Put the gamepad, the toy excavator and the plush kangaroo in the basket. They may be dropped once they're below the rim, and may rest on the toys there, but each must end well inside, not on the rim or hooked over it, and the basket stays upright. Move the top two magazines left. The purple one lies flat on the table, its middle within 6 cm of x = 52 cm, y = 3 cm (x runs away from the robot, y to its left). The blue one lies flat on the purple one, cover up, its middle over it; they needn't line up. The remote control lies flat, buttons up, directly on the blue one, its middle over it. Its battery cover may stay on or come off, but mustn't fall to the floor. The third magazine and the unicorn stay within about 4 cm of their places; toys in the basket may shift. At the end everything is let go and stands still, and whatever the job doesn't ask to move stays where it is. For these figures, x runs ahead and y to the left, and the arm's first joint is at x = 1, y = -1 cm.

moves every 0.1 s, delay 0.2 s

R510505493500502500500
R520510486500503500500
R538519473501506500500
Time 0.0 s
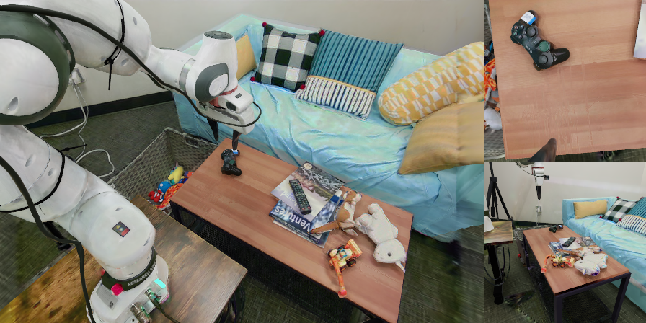C547 R492647401503600495578495437080e432530314

R554527463501507500500
R566533455501508499500
R571536451501509499500
R572537451501509499500
R572538451501508499500
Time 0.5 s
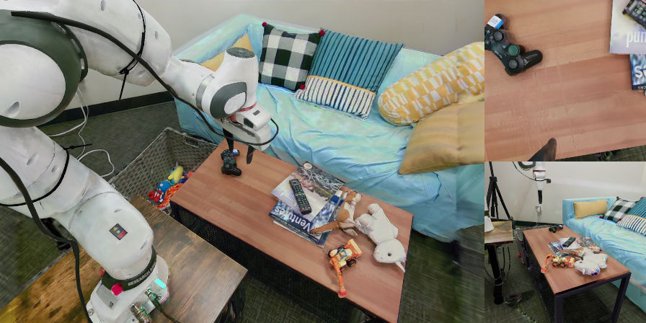C547 R506655391501600497571497430080e437530316

R572537453501508499500
R573536455501508500500
R574536457501509500500
R575537458502509501500
R576538458502509500500
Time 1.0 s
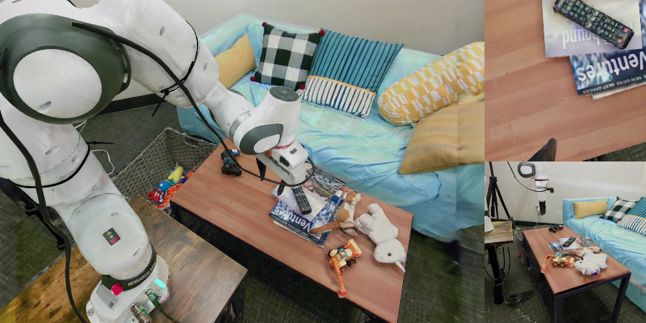C547 R531668371502600497561497421080e450533323

R577538458501509500500
R577539457501509500500
R578540458501509500500
R578542458501507500500
R577543458501506500500
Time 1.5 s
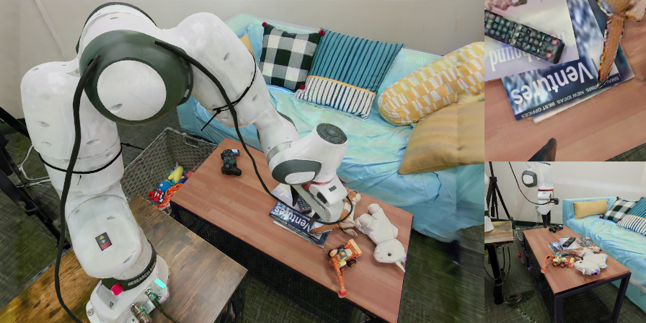C547 R555680353500600499550499413080e469541331

R570541463501503500500
R563539469
R549532479
R539525487
R525514495503500501500
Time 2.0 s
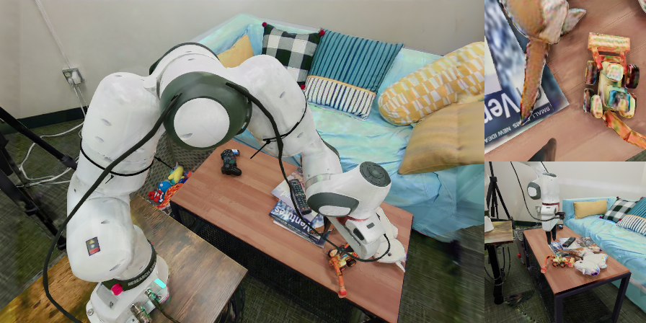C547 R579694336501600498544497410080e488554333

R516506501503500501500
R509501504503499501500
R505498505503499501500
R503498504503499501500
R502499503503499502500
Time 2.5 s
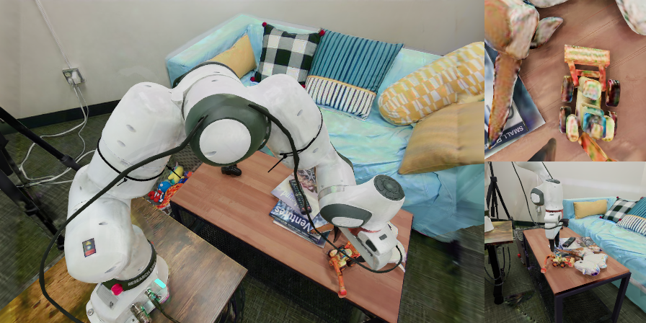C547 R586699333501600497543497410080e495561333

R502499501
R502500500
hold
hold
hold
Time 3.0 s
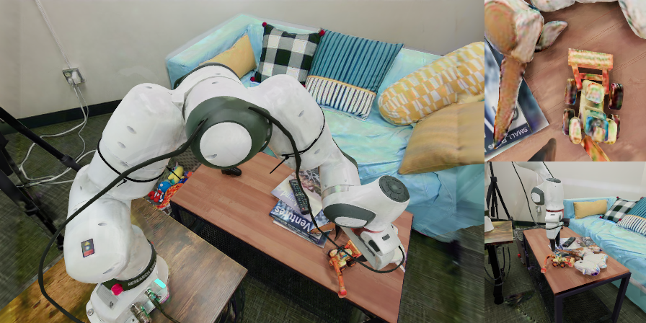C547 R587699333500600500544500410080e495561332

hold
hold
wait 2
R505509504499500499494
R511519508499499499494
R511530508499499499488
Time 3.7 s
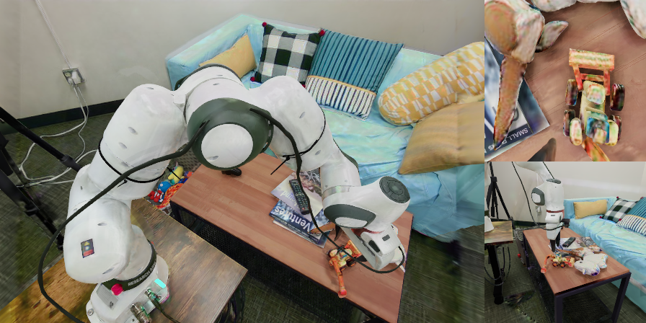C547 R587699334499600500544501410079e496562332

R510538506499499499490
R508536503500500499495
R507531500
R508519499500500498494
R508509498500500497494
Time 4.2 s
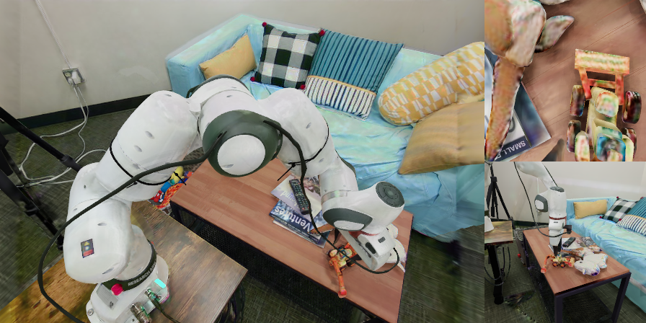C547 R588709336498600500545501411066e500568334

R508502499500500497488
R506500500500500497488
R505499500500500497488
R504500500500500498488
R502501500500500498488
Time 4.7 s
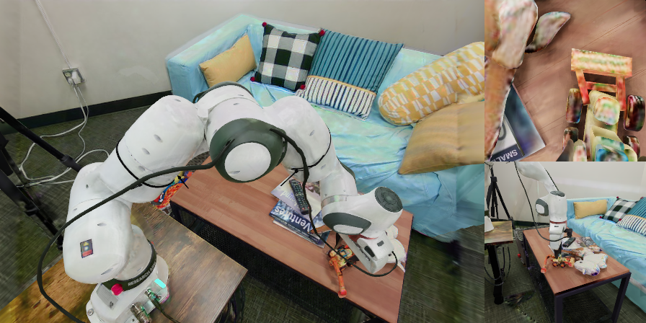C547 R589712336498600500545501411049e502571334

R501501499500500499488
R500501499500500499488
R499501499500500500488
R498500499500500500488
R498500500500500500488
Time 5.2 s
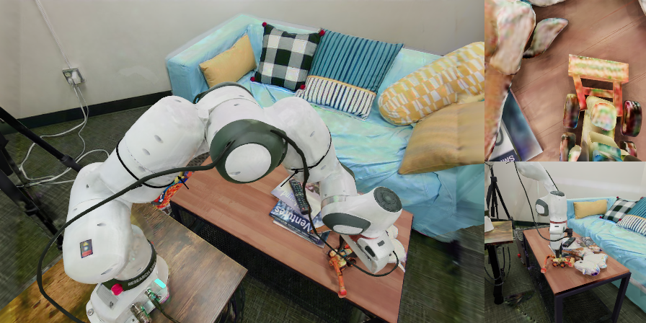C547 R590712336500600500545500411029e502572334

R498500500500500500488
R498500500500500500488
R498500500500500500494
R498500500500500500494
R498500500500500500494
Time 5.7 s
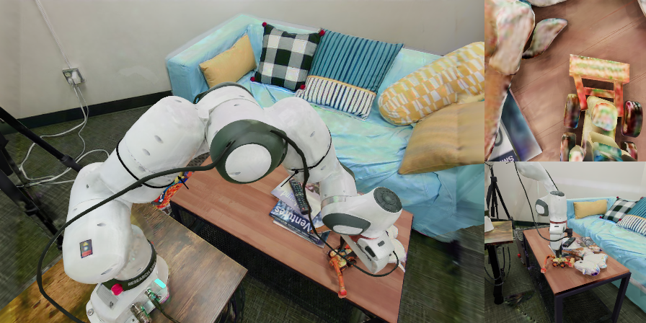C547 R590713336500600500545500411022e502572334

R497500500500500500504
R497500500
R497500500
R498500500
hold
hold
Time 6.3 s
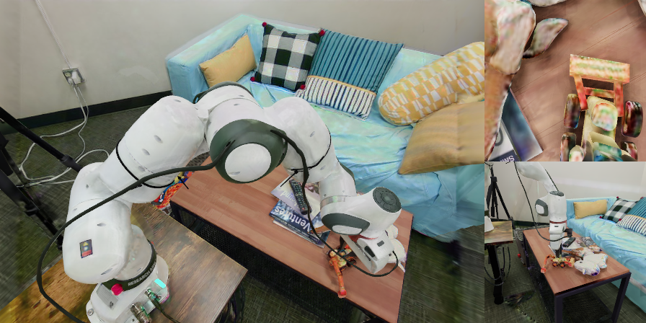C547 R590712336501600500545500411022e502571334

hold
R500487500
R500474500
R496452502
R493432505
R473427515499498501500
R455430524498498502500
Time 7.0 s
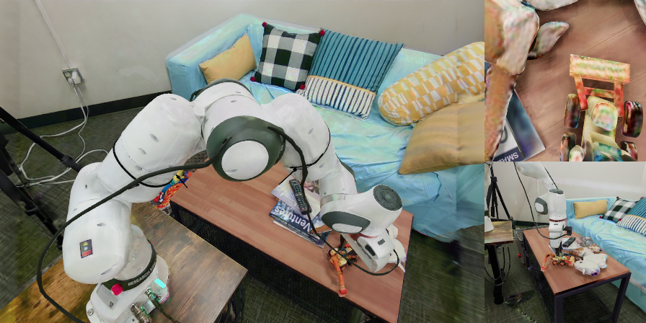C547 R590710336501600501545500411022e501570333

R434450535497498502500
R420468541497499502500
R415481543497499502500
R416488542497499500500
R419489541
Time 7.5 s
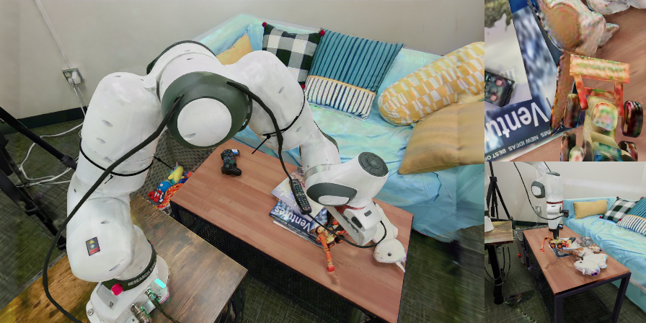C547 R573691349500600502549502413022e485552335

R421488541498499499500
R423486542
R425486543499499498500
R426486544
R427486545499500497500
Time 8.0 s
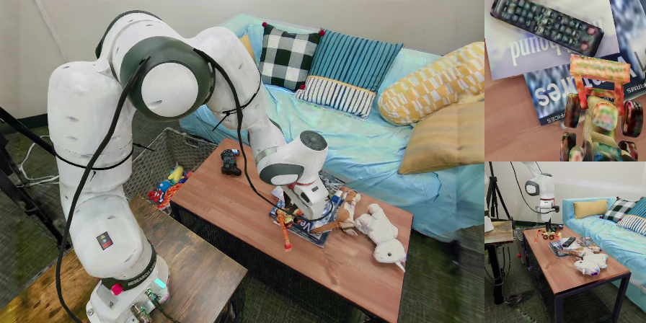C547 R542692367498600501553502415022e470543338

R427487546499500498500
R428487547500500498500
R429488547500500498500
R430489547500500498500
R431489548500500498500
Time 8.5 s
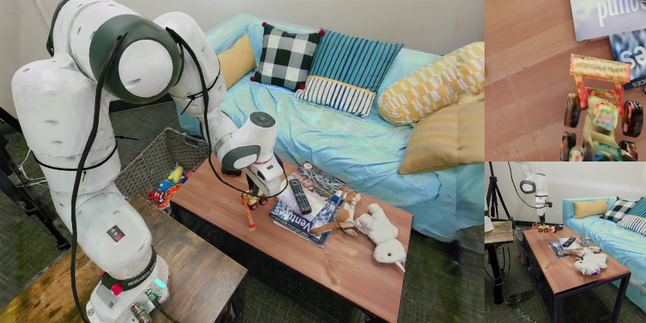C547 R512691385498600500557501418022e458538339

R431490549500500498500
R431490550500500498500
R431491551
R432492552501500498500
R432492553
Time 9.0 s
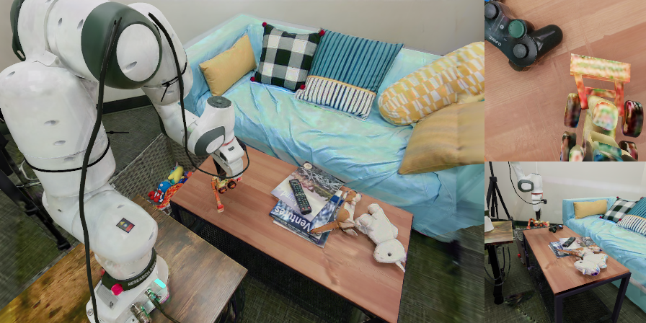C547 R483690402498600499560501420022e449536341

R433493556501500498500
R433494558
R432497559499500499500
R432499560
R431501560498500499500
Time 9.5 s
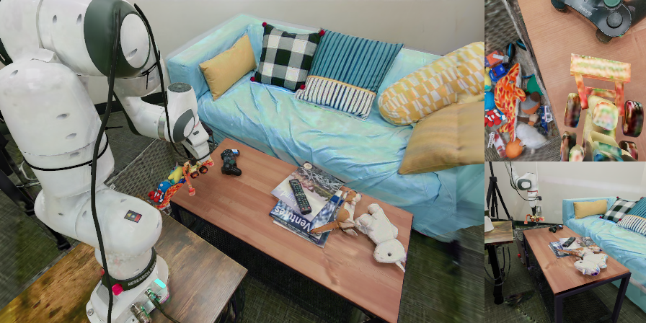C547 R454688419499600502563502423022e442537345

R432502561
R432508560497500498500
R433513560497501498500
R437527559497501498500
R441539557498501498500
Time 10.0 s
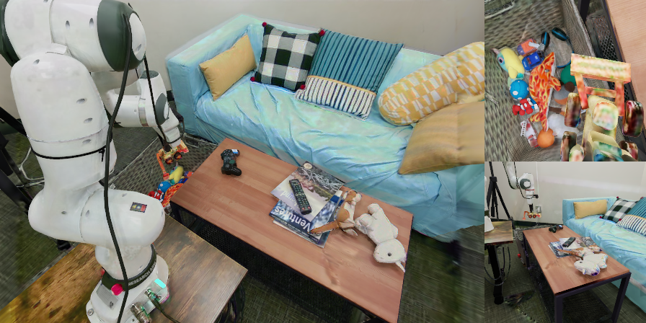C547 R425688437498600502566503425022e436542355

R452557550498501497500
R461571545498502497500
R475582538498502496500
R485588534500502496500
R495592529501503496500
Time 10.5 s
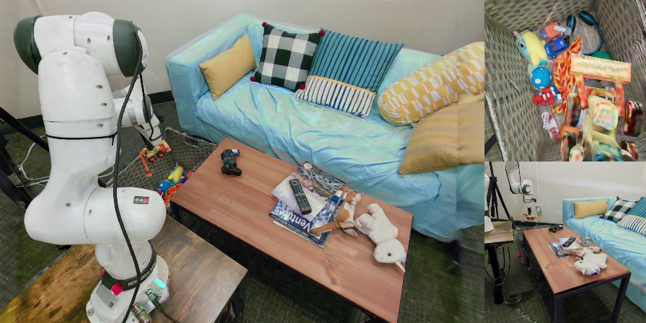C547 R404700449497600500568502427022e429554370

R501592525501503496500
R503592522501503496500
R503591521502502497500
R503591521502502497500
R503591520502501496500
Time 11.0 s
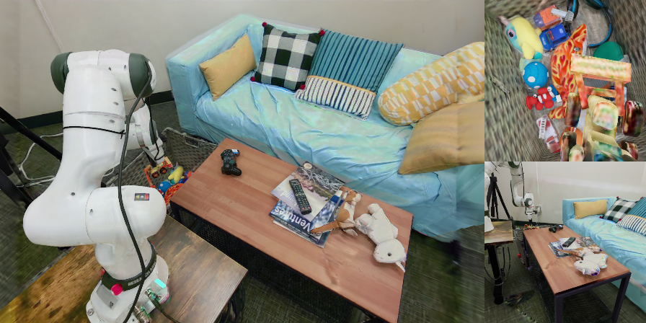C547 R399735452497600498568500427022e424580387

R503585520502501496500
R502579520503501496500
R502564520503501496500
R502551519503501496500
R502532519503501497540
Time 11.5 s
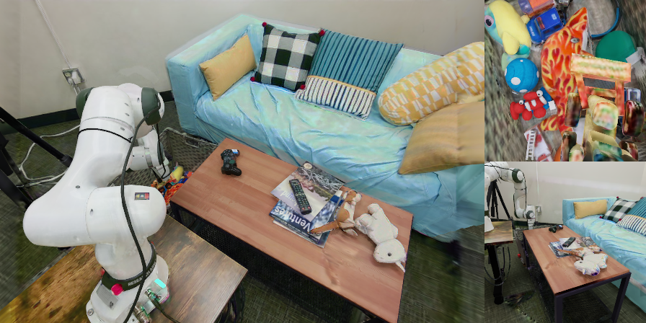C547 R400764453497600497567500426022e422605394

R502517518503500497540
R503508516502500497540
R503504513502500496526
R504503510501500496512
R504504508501500496500
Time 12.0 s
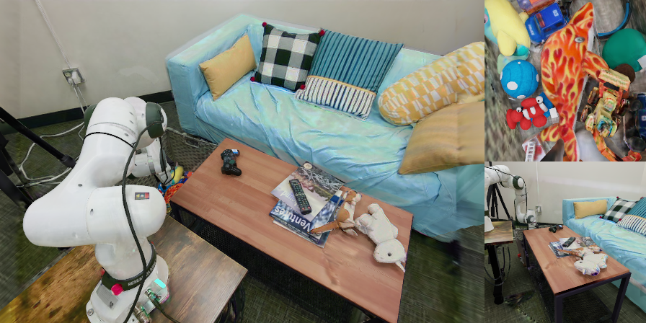C547 R399774455497600499567501426072e421617394

R504505506500501497500
R503504503
R503503501
R502501500
hold
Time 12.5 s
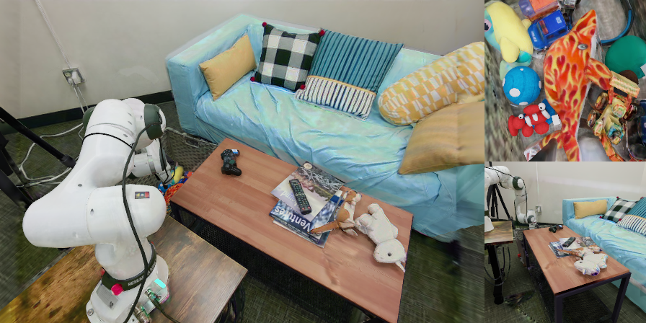C547 R400775458499600500567501426079e420618393

hold
hold
R500499499
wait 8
R500485499
R500472499
R500446498
R500424496
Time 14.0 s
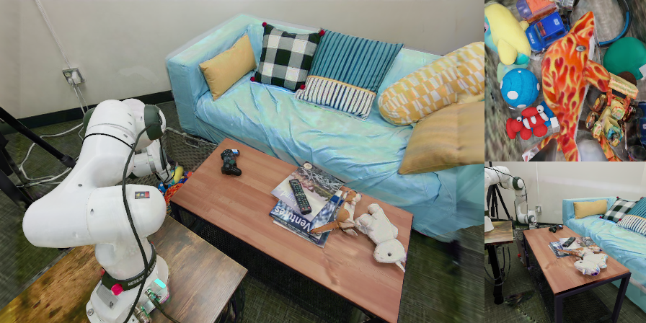C547 R400774458500600500567500425079e420617393

R501406493
R503397489498499500500
R510394483498497500500
R516396479498494500500
R530402476497489500500
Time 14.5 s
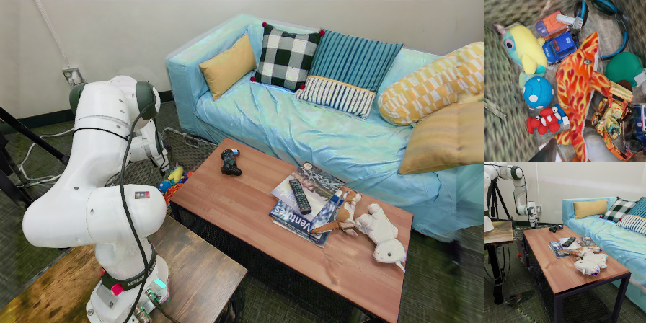C547 R400750462500600502567501426079e421597392

R542407475497484501500
R558419476498478501500
R569429476499473501500
R579445476499469501500
R583458476499466501500
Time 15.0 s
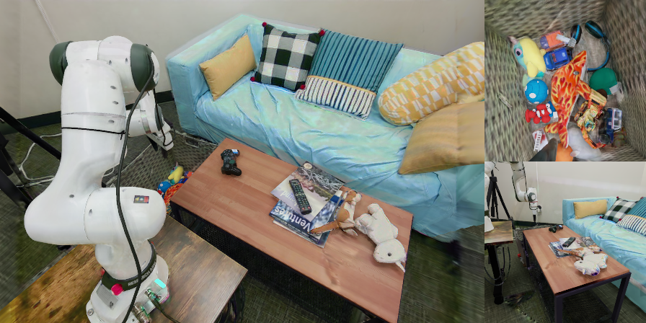C547 R412717460501600500577499436079e430569382

R585472477500464501500
R585481480500463501500
R584489482500463502500
R584492484500463502500
R583498487501467502500
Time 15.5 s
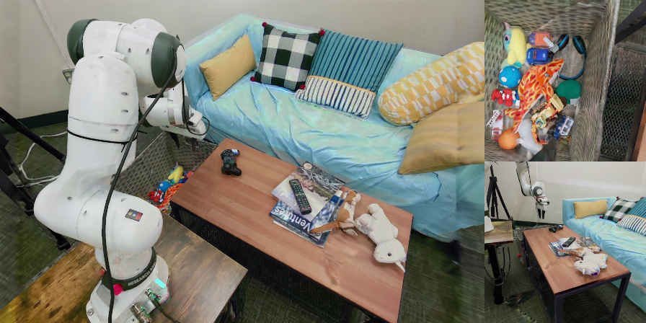C547 R443705454502600499594498466079e448558373

R583502489502471501500
R574507493502478501500
R564512497502483502500
R547515502501489502500
R535515506501492502500
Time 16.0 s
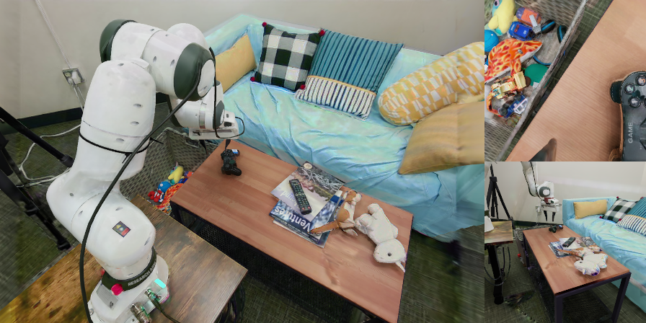C547 R479704445502600499600498504079e465558366

R519511509502494502500
R509507511502495502500
R503503511502496501500
R501501510502497501500
R501501509502497501500
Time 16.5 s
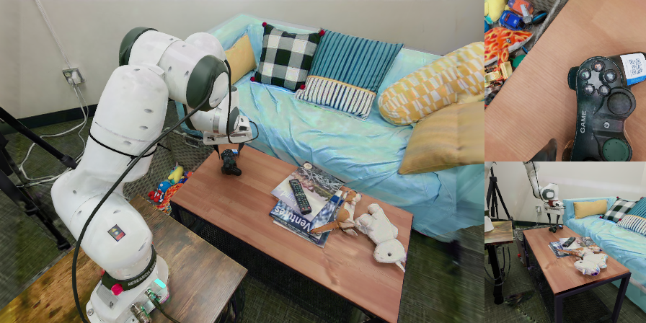C547 R490708444501600498600499509079e471561365

R501501509502497501500
R501501507
R501502505
R501502502
hold
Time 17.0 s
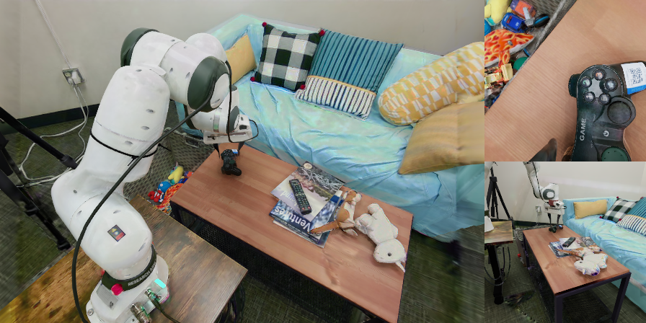C547 R490708446501600500599500512079e472562366

hold
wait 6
R500510504500502500500
R500521508500503500500
R500531508500503500500
R500538507500503500500
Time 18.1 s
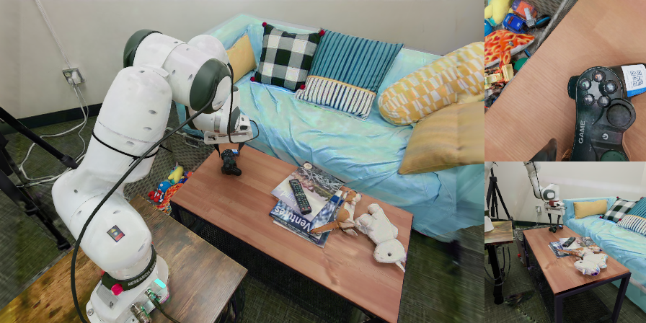C547 R491709446500600500599500513079e473563366

R500536505
R501532505
R502520505500502498500
R503511505500502497500
R503504504500502497494
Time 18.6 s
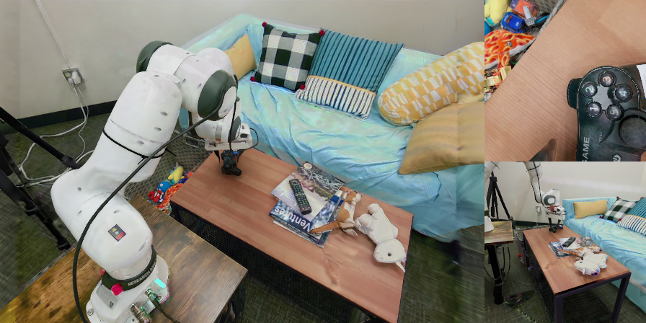C547 R490720447497600500599503511079e475570370

R503501503499502497494
R502501502499502497488
R502501501499502497488
R501502500499501498488
R501501500499501498488
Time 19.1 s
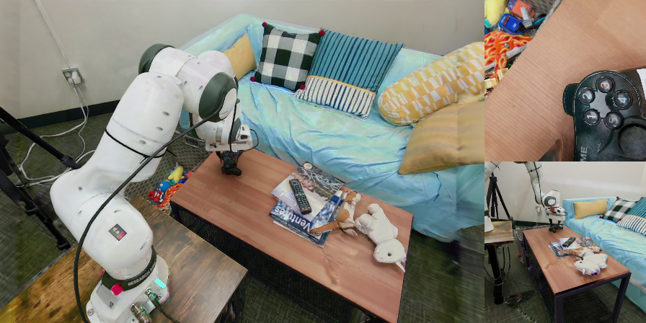C547 R490721448498600501599502511067e475572371

R501501500500500499488
R501501499500500500488
R501501499500500500494
R501501499500500500494
R501501499500500500494
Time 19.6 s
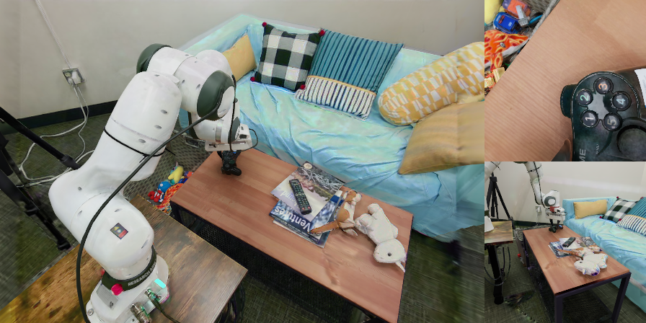C547 R490722448500600500600500510056e474572372

R501501499500500500504
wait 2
R501488499
R501475499
R489459503500503500500
R477444506500506500500
R449449511499511501500
R427461513498516501500
R410475515498519502500
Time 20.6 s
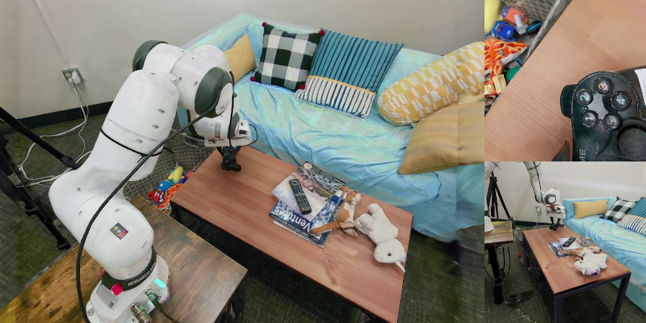C547 R490717451501600502600499507056e473570371

R404485516498520502500
R408489516498521502500
R414489518498522501500
R419492521499522501500
R421495524499522501500
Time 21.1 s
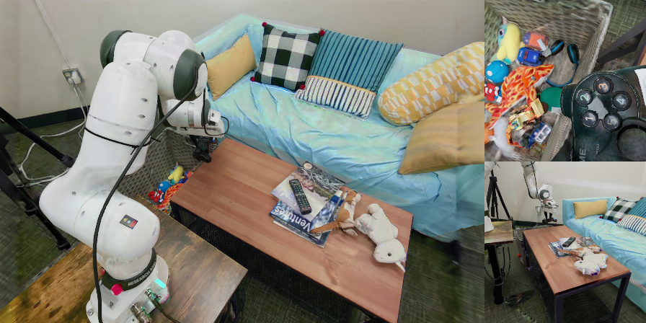C547 R457710460500600501599500484056e457565376

R423508525499522501500
R425521525498521501500
R434540523498518501500
R441554521498516501500
R456568518498513502500
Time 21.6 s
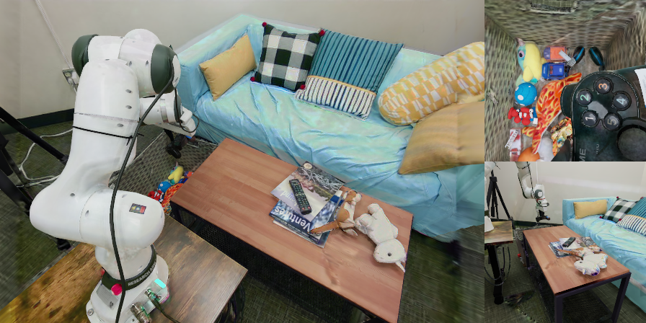C547 R427712468501600502591500459056e441570382

R467576517499511502500
R480581516500508502500
R487583514500505502500
R492583513501503502500
R493582513501503502500
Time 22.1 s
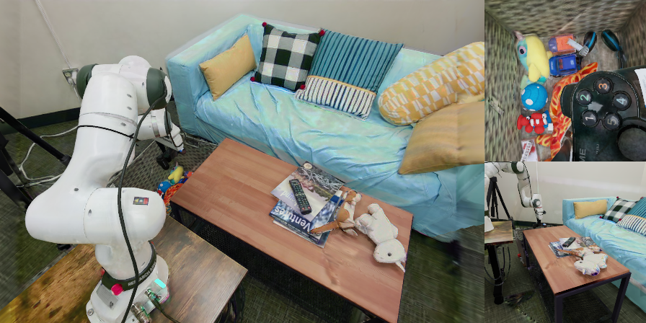C547 R414738471502600499585498448056e430591391

R493575513501502502500
R492568513501502502500
R492553514501502502500
R492541514501501502500
R492523513501501502524
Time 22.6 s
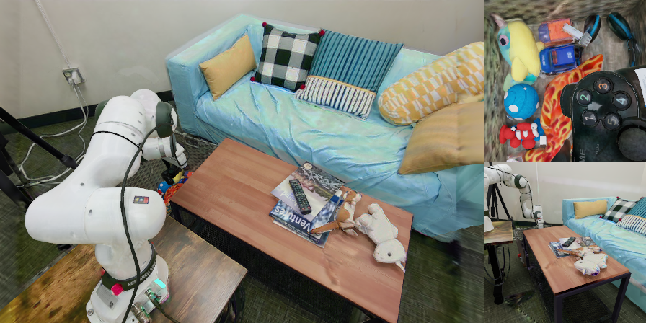C547 R414767471502600499584498447056e429617394

R493509511500501502524
R494501508499501502515
R495497505
R495498501
R495499499498500502500
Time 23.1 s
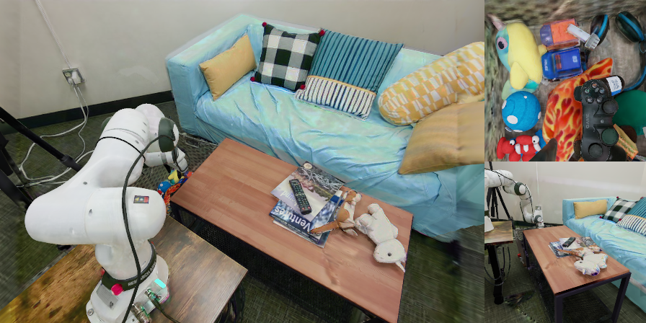C547 R413775474502600502584500446079e428629393

R495499498
R497500498
R499500498
hold
hold
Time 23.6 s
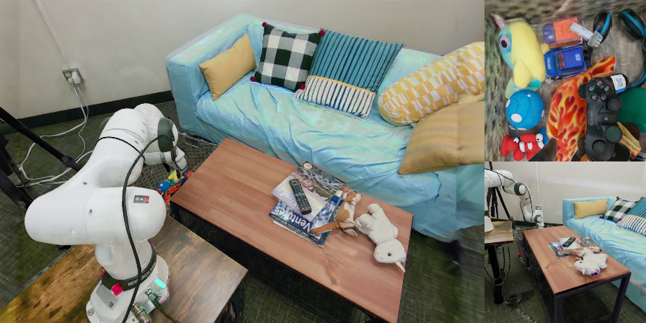C547 R412775474500600500584500445079e427629393

hold
R500486500
R500473500
R500447500
R501424497
R501405493
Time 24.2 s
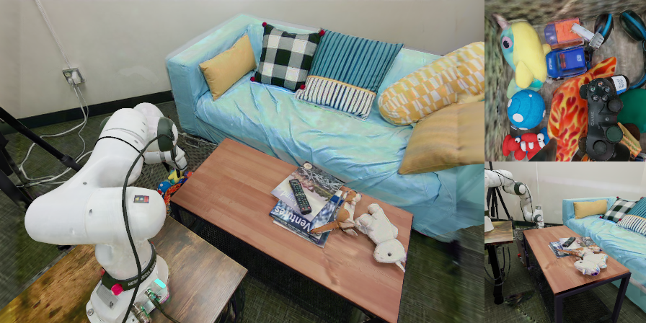C547 R411773475500600501584500446079e427626393

R503395487
R509392479497501500500
R514394471496501500500
R524398463496501500500
R532403458497500500500
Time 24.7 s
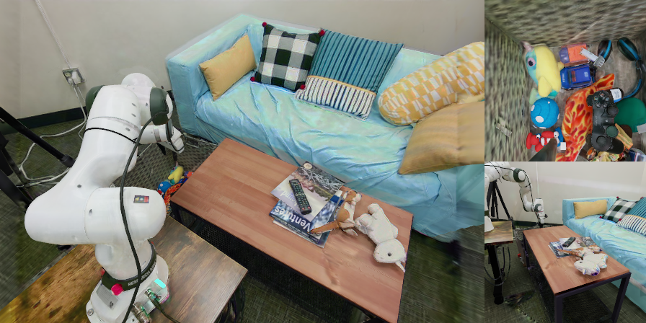C547 R411743480500600503584501446079e428601393

R545414451497500501500
R555423446
R566438441
R572450439498499501500
R575465437
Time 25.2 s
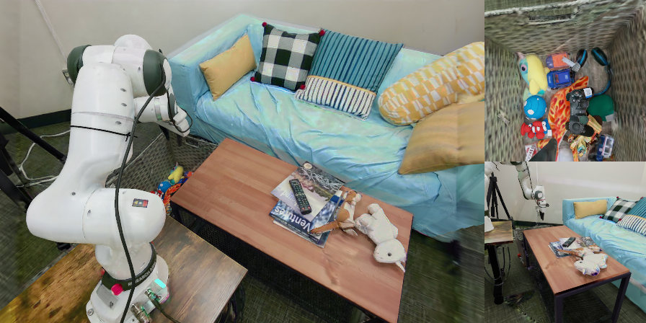C547 R423715474501600501584500446079e435574385

R575475438499498501500
R574483441
R573488445502498501500
R573490448503498500500
R573491450503498500500
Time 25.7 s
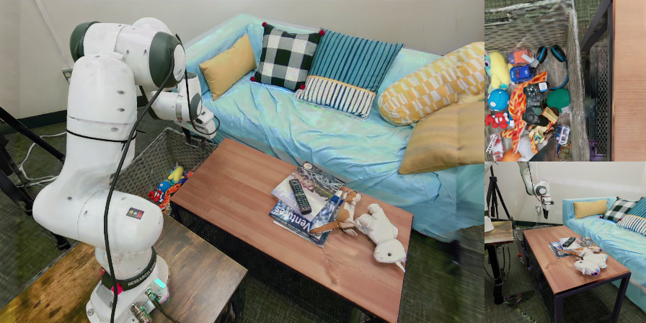C547 R457703455500600497584498446079e449558373

R573491451503498500500
R573490452503498500500
R573490454503498500500
R572490455503498500500
R572490456503498500500
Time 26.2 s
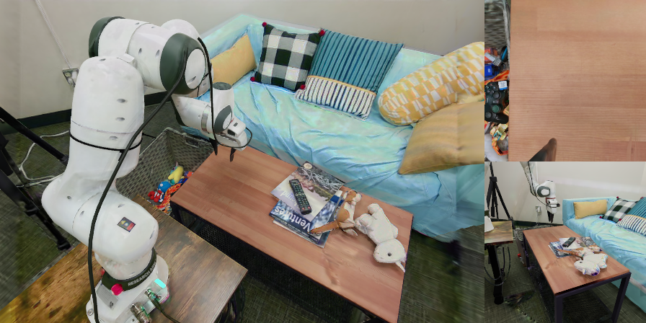C547 R489703437500600497585499448079e461554364

R572491456503498500500
R572491457
R573492459
R574492461
R575494462501498500500
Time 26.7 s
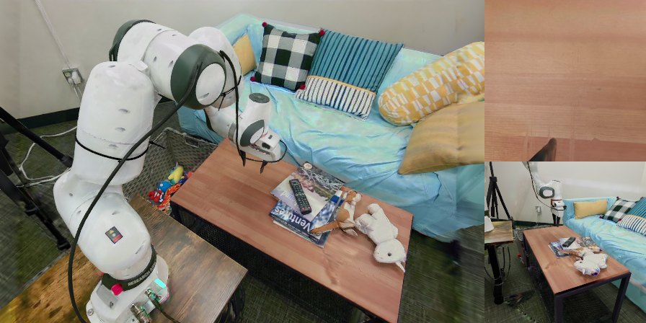C547 R519701420500600499586500449079e473554355

R577497463
R579500464
R581501464500498500500
R582502464
R583503465
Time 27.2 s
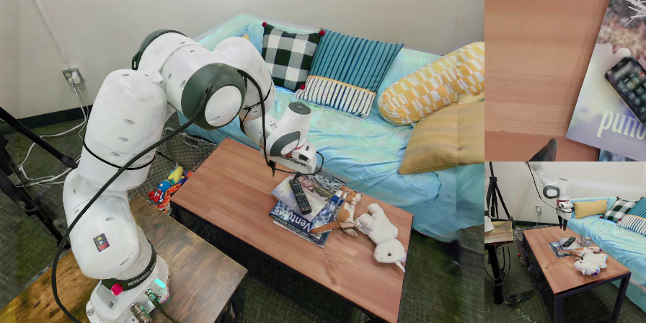C547 R548699404500600500587500450079e483556347

R583504465501498500500
R583508465
R584513465
R577517469
R571521474
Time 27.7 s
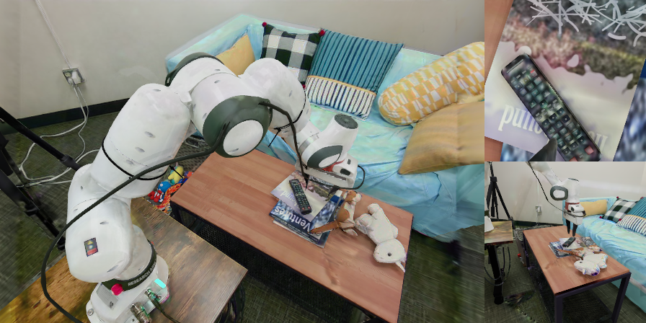C547 R578699388500600499588500452079e494565342

R556520482
R545518488
R529512495
R518506499
R511502501
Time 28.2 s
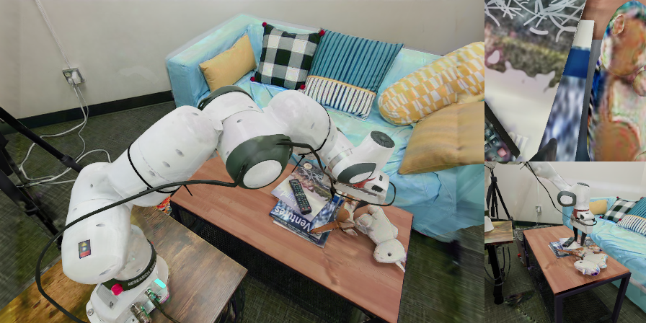C547 R599705378500600500588500453079e504579338

R507499500
R505498500
R503499499
hold
hold
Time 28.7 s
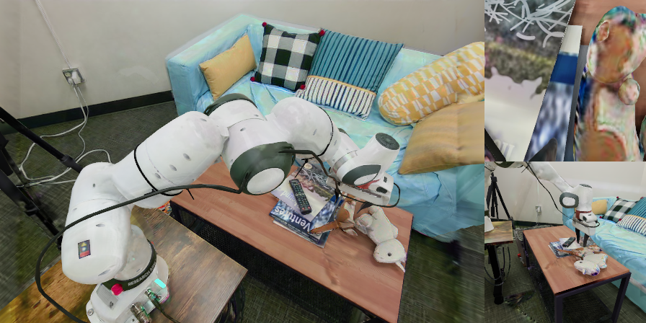C547 R602705378500600500588500453079e506583338

R500501498
hold
hold
hold
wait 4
R504502508500499500500
